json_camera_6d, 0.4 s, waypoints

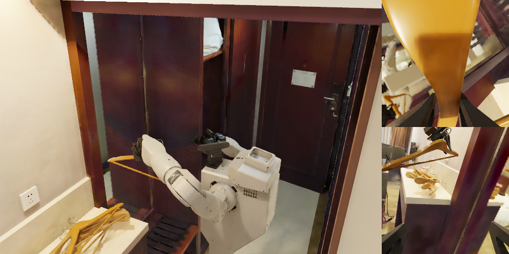R 32 123 2106, -75 18 -64, -62 -55 57, 89. L -299 162 1795, -34 37 86, 23 92 -31, 25. Base. Head -43 18. Camera 1196, 0 -91 -40
{"right": {"position": [0.032, 0.123, 2.106], "rotation": [0.251, -0.818, -0.518, -0.617, -0.548, 0.565], "gripper": 0.089}, "left": {"position": [-0.299, 0.162, 1.795], "rotation": [0.913, -0.095, 0.397, 0.231, 0.922, -0.310], "gripper": 0.025}, "base": [0.000, 0.000, 0.000], "head": [-0.754, 0.312]}

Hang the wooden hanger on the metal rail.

{"right": {"position": [0.008, 0.147, 2.103], "rotation": [0.300, -0.943, -0.142, -0.745, -0.324, 0.584], "gripper": 0.089}, "left": {"position": [-0.244, 0.098, 1.878], "rotation": [0.986, 0.044, 0.161, -0.024, 0.992, -0.125], "gripper": 0.000}, "base": [0.000, 0.000, 0.000], "head": [-0.754, 0.312]}
